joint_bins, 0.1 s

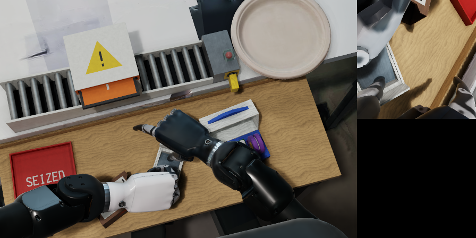R joints -30 -3 24 16 -64 -6 18, 447 75 -16, 12 51 -85, 65 61 46, 84, tips -21 62 178, -19 163 183, -23 86 125, -40 84 125, -57 84 117. L joints -64 42 -100 4 87 -4 26, 372 66 -19, 41 -24 -88, -46 -89 2, 44, tips 21 90 170, 22 156 175, 26 105 118, 46 107 114, 62 108 107. Camera 123 74 1121, 31 -5 -95, -17 -99 0

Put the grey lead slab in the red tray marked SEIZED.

127 128 127 117 130 133 140 253 128 128 128 128 128 128 128 128 128 128 128 128 128 128 128 128 128 128 128 128 128 128 0 128 128 128 128 128 128 128 128 128 128 128 128 128 128 128
